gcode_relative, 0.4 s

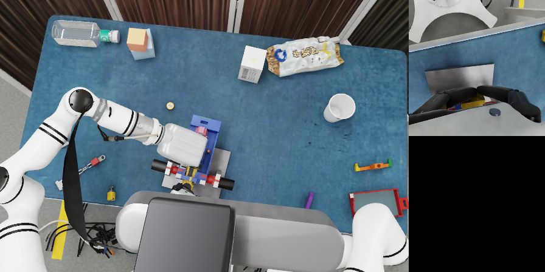R 225 48 130, 21 18 -96, 13 97 21, 0, tips -10 87 124, -7 113 129, -15 88 81, -33 87 76, -52 92 73. L 325 50 153, -21 3 -98, -12 -99 0, 15, tips -7 79 136, -5 118 142, 6 89 89, 23 90 84, 42 97 82. Camera 197 -20 1105, 21 3 -98, 13 -99 0

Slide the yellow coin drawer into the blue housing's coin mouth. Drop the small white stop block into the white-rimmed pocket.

T1 G91 G1 X8.1 Y-0.6 Z-0.3
T2 G91 G1 X0.0 Y0.0 Z0.0 A0.0 B0.0 C0.0 S0.0
